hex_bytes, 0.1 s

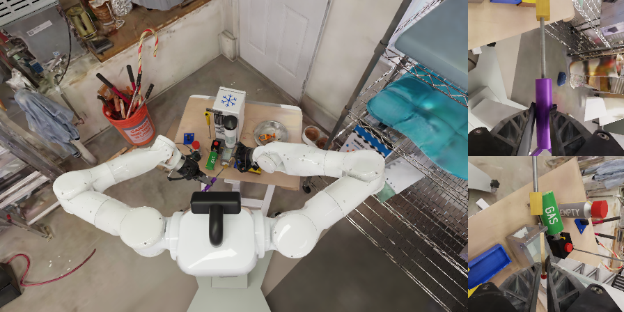R 5 1067 544, -53 75 39, -57 -66 50, 3. L -103 1071 412, 70 65 -29, 52 -74 -42, 16. Camera 1199, 0 89 45, 100 0 0

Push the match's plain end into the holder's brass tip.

83A7F580680F8017FCFFF800800800800800800FFF
